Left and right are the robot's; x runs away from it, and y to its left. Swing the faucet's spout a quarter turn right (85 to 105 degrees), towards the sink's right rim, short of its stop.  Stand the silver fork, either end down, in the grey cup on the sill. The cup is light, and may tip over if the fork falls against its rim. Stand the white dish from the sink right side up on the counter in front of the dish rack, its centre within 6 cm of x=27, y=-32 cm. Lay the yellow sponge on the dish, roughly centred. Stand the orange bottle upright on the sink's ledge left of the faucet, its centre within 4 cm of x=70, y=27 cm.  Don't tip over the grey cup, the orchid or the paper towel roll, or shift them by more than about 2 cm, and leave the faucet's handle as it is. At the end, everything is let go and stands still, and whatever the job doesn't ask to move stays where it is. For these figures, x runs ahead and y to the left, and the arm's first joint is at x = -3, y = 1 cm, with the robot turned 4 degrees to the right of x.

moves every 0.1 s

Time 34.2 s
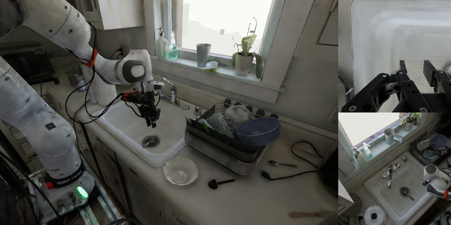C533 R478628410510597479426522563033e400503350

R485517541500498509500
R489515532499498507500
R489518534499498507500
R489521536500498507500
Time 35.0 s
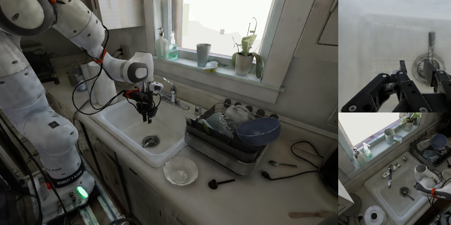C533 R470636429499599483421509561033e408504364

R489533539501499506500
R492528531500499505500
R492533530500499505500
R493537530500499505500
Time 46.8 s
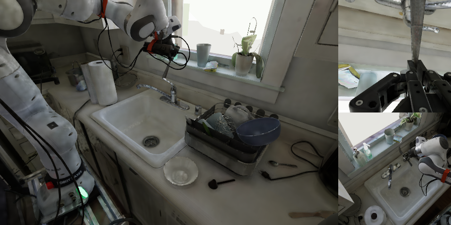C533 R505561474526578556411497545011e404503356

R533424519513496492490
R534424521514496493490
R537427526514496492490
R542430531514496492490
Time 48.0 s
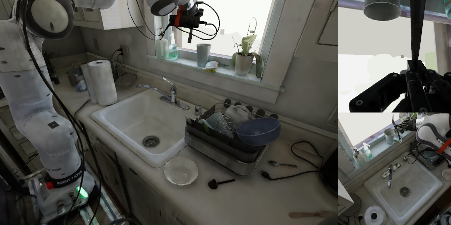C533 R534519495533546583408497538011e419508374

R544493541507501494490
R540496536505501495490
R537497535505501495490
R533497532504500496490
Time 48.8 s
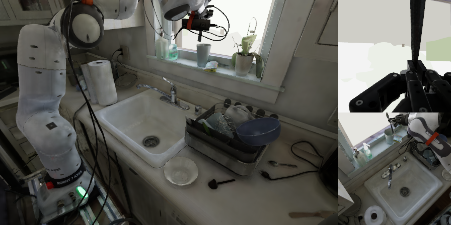C533 R548519508535537586408498539011e431517388

R517497519503500497490
R516497517503500497490
R515498516502500497490
R515498516502500497490
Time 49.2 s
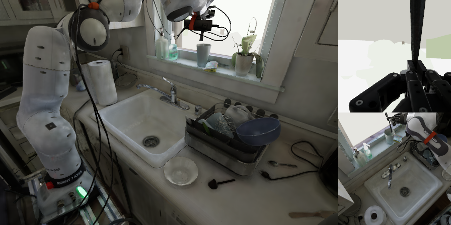C533 R551519510536535587408498539010e434519390

R512498515502500497490
R510498513
R508498511
R507498509
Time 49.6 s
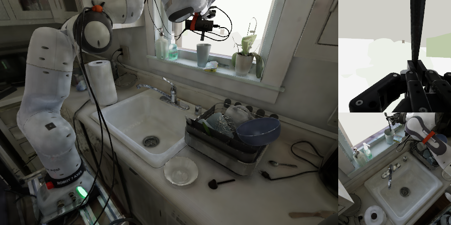C533 R552519512536534587408499538011e435521391

R506498508
R505499508
R505500507
R504500505
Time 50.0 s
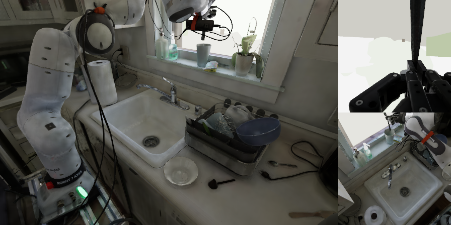C533 R553519513536533587408500538011e436522392

R503500503
hold
hold
hold
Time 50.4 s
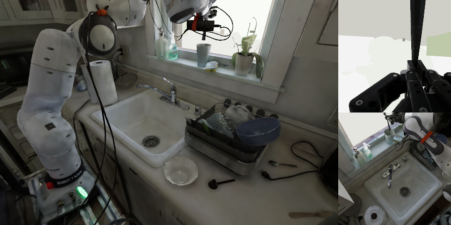C533 R554518514537533587408500539010e437524393

R498500499
R498500499
R498501499
R498501499
R498501499
R498501499
R498501499
R499501499
R499501499
R499501499
R499501499
R499501499
R499501499
hold
R499500499
R499499499
R499499499
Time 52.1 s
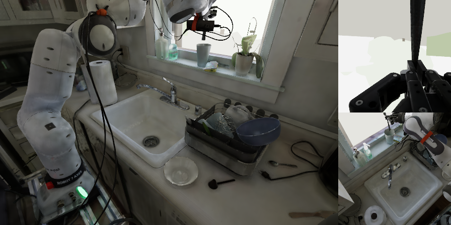C533 R554519514536533587408500539010e437523393

hold
hold
hold
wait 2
R500514501499500501490
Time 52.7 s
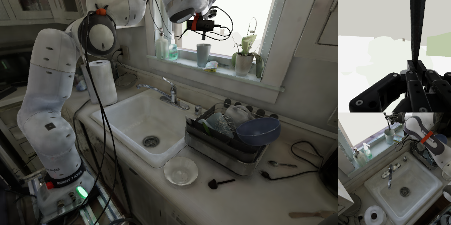C533 R554519514536533587408500539011e437523393

R501528501498500501490
R502539502497500501490
R503544502497500501490
R504543501497500500490
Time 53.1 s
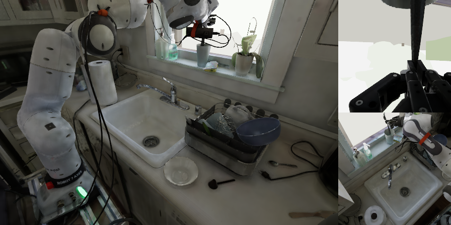C533 R554530515535537586408499538011e437523393

R505541501
R505537501498501499490
R506534501498501500490
R506523501
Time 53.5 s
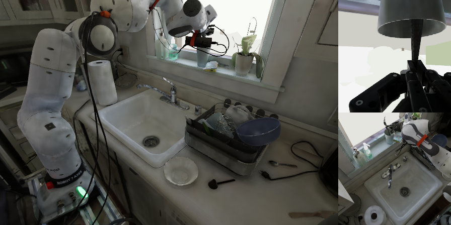C533 R553541515534541585408498538011e437523394

R507520501
R507518502
R508518502500501498490
R508514502
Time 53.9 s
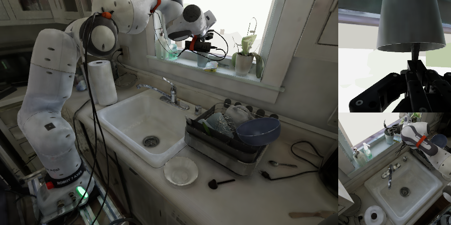C533 R553547515534542584408498538010e437524394

R508511502
R508509502
R508509502500500499490
R508510502
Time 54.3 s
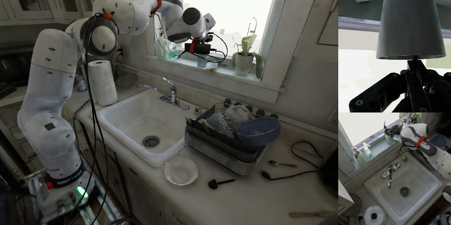C533 R553550515534542584408498538011e437524394

R509511502
R508511502
R508508502
R508505502
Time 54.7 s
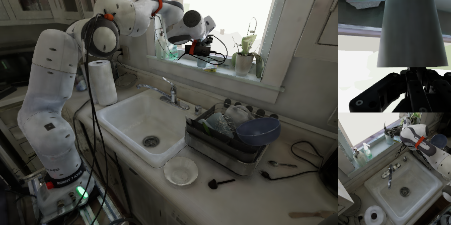C533 R553553515533543584407498538011e437524394

R508502502
R508501502
R508500502
R507499502
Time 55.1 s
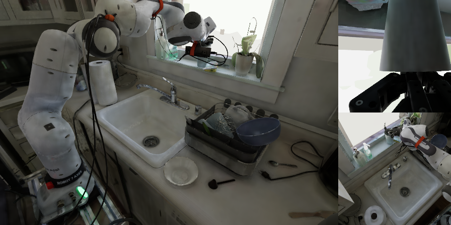C533 R554554515534543584408499538010e438525394

R505498503
R503497503
R502498502
R501499501
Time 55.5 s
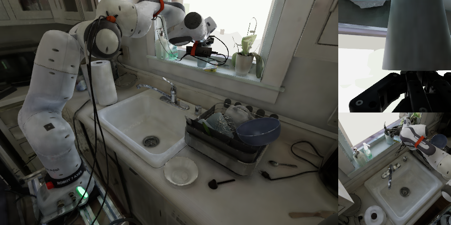C533 R555553515535542584408499538010e439526395

hold
hold
hold
hold
R499500500499500500514
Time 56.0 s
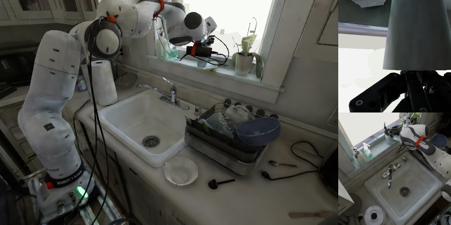C533 R555553515535542584408499538011e439526395

R499500500499500500512
R499500500499500500512
hold
hold
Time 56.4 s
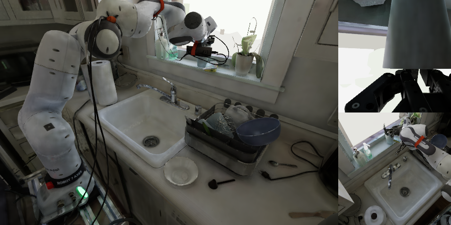C533 R555553515535541584408500538023e439526395

hold
hold
hold
hold
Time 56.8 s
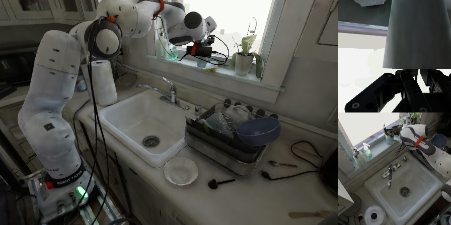C533 R555553515535542584408500538023e439526395

hold
hold
R494488484
R488474469
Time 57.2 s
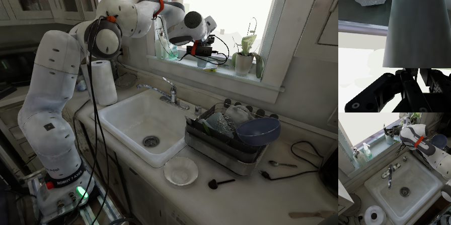C533 R555553515535542584408501538023e439526395

R487475470
R485482476
R485493484
R487503491499499503500
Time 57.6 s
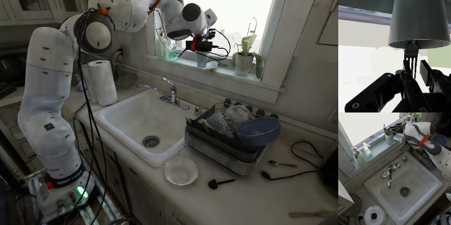C533 R554545509536541584408501539023e435521391

R491507494
R495506497
R497503500
hold
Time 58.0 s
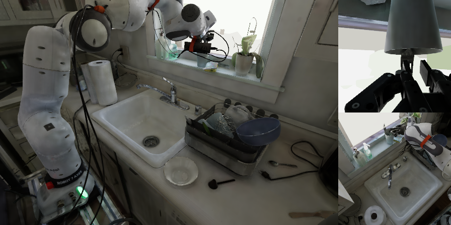C533 R552547507535543583408500539023e434519389

R501498502
R501497502
R502498502
R502498502
R502498501
R502498501
R502498501
R502498501
R502499501
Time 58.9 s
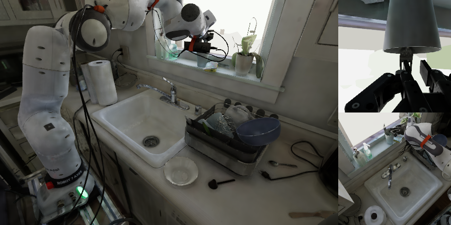C533 R552546508535542584408500539023e434519389

R502500501
R502500501
R502501501
R502501501
R502501501
R502501501
R502501501
R502501501
R498497486497500501540
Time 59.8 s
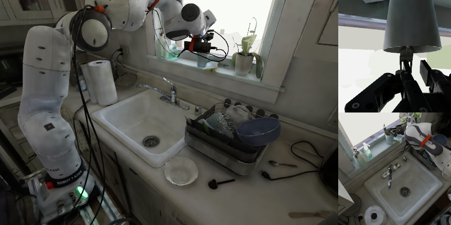C533 R552546508535542583408500539024e434519389

R494493472493499502540
R489489459490499504540
R486489462492499504540
R487503460490499506540
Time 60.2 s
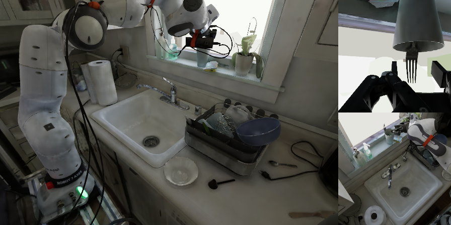C533 R553543500534549580408501539060e433517386

R490519459487498507534
R493529460485498508524
R499537466485498508514
R503541473486498507505
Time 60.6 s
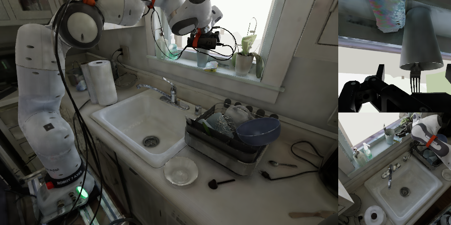C533 R553551491530562572407501537090e432516384

R506542479487499507500
R506535487490499505500
R507530491491499504500
R507524494493499503500
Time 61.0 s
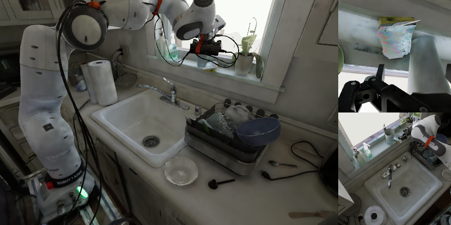C533 R555562486526571565407500537090e435518385

R507519494493499503500
R506516494494499503500
R505512495495499503500
R504509496496499502500
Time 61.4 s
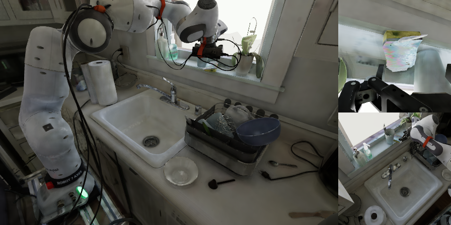C533 R557568484524576561407500536090e437520387

R504507497497499502500
R503507497497499502500
R503507497497499502500
R502507497497499502500
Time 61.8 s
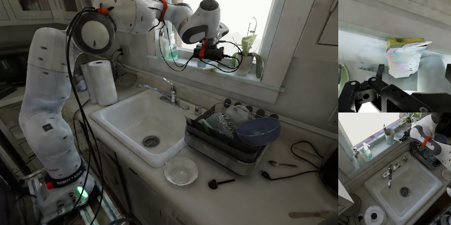C533 R558571484523578559407500536090e439521388

R501504498
hold
hold
R499497499
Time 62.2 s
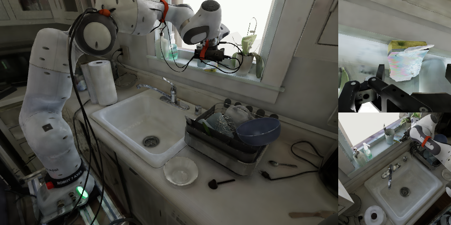C533 R559572483522579558407499536090e440522388

R499497499
hold
hold
R499501502
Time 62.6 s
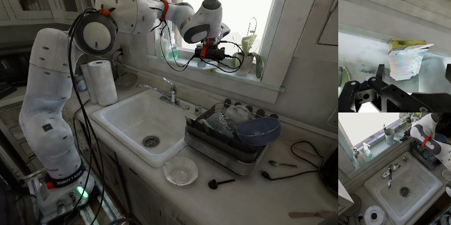C533 R559572483521579558406499535090e440522388

R499501502
R499501502
hold
hold
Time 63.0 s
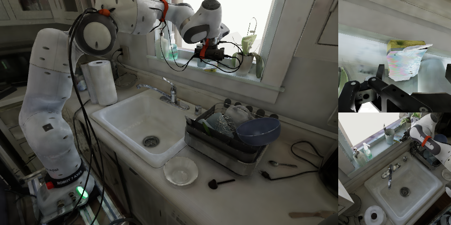C533 R559572483521579558406499535090e440523389

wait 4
R503507506
R507514511
R509519515500499499500
R511520517
R511517518
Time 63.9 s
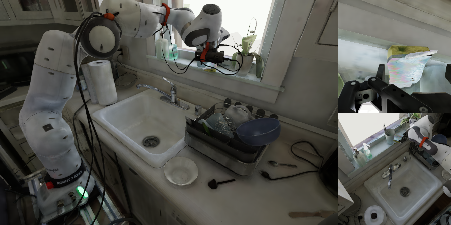C533 R560577486520580556406499535090e442525391

R510510514
R509506513
R508504511503500499500
R508504511503500499500
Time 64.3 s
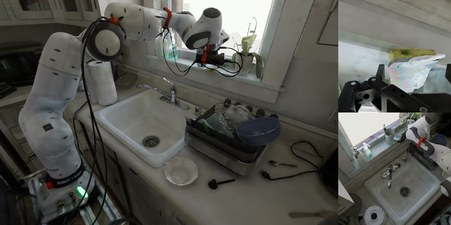C533 R561580488520581556406500534090e444528393

R508504511503500499500
R508505511503500500500
R508505510504500500500
R507503508504500500500
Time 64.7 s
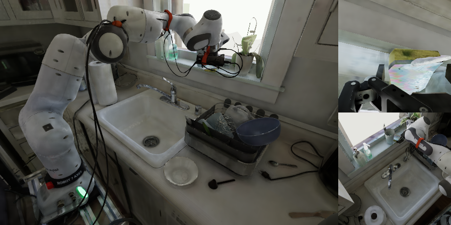C533 R562583490520581555406501533090e445530394

R506501506504500500500
R505499505503500500500
R504497504503500500500
R504498503
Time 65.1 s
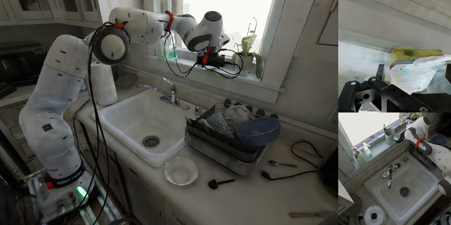C533 R563583491520580557406500534090e447532395

R503499502
hold
hold
hold
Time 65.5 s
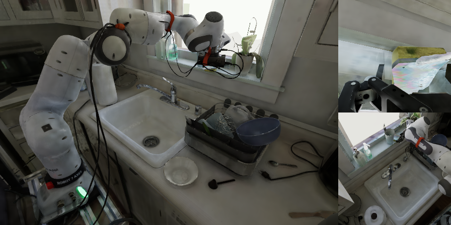C533 R564583492520579558406499534090e447532395

hold
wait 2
R499501500500500499460
R500502500500500499460
R499502500500500499460
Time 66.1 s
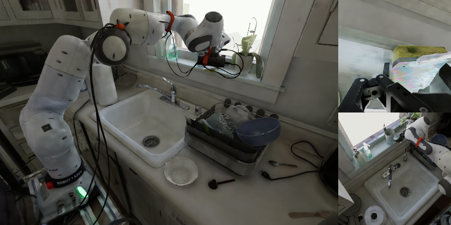C533 R564583492521579558406500534070e447532395

R498503500500499500460
R498503500500499500460
R497502499500500500460
R497493493500500500460
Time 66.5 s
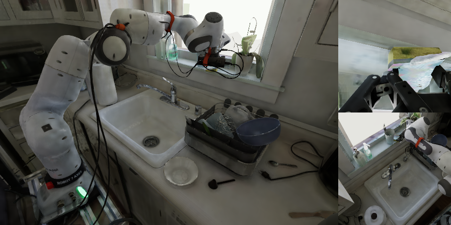C533 R564583492521579558406500534053e447532394

R497483487500500500460
R495475473500500500460
R493469460
R490473458
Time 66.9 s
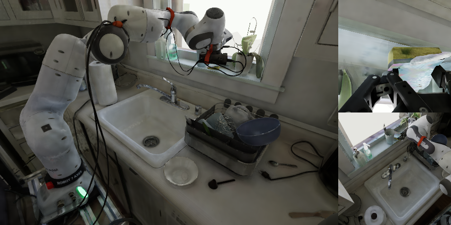C533 R566578489523578559406501535053e447530393

R486480461499499503490
R483488469498498503490
R483494476498498503490
R484496480498498503490
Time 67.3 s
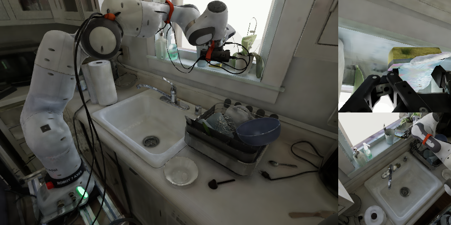C533 R565572481523577559406502535053e444525388

R486497481498499503490
R487496481498499503490
R487496481498499503490
R487495482498498503490
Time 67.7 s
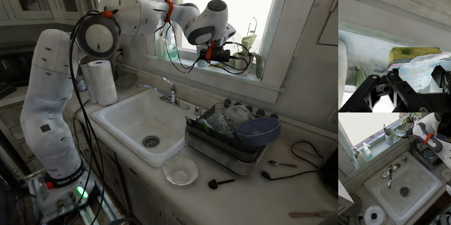C533 R565572478523577559406501535053e443523387

R488497484498498503490
R488498486498498503490
R489499488498499502490
R489499490498499502490
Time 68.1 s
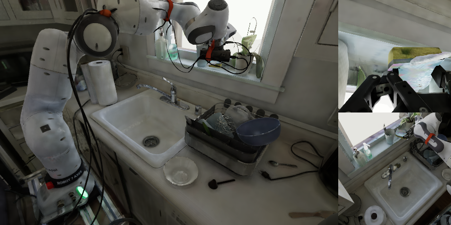C533 R564571477523578559406501535053e442523386

R490499490498499502490
R490499491
R491499492
R493499493
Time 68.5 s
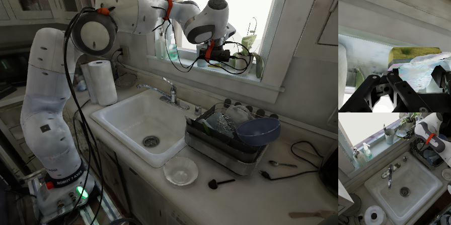C533 R562571475521578559406500534053e441521385

R496500496
R498501498
hold
R501502501
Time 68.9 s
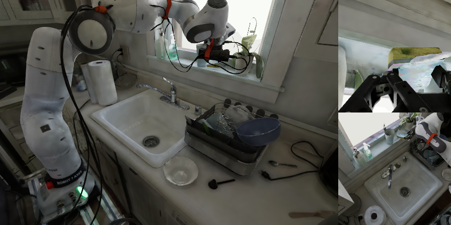C533 R561571474520579558406500534053e440520385

R502501502
R502500502
R503499501
R503499501
R503499501
R503499501
R502499502
R502499502
R502499502
R502500502
R502500501
